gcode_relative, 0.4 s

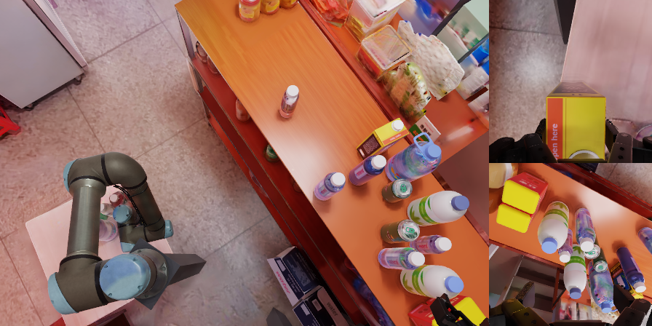R 374 -363 1234, 51 -1 -86, -2 100 -3, 88. L 82 586 177, 0 0 -100, -96 29 0, 63. Camera 220 71 2058, 20 13 -97, 55 -84 0

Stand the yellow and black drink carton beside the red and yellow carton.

T2 G91 G1 X2.1 Y1.2 Z59.3 A-0.3 B-0.1 C-0.4 S9.4
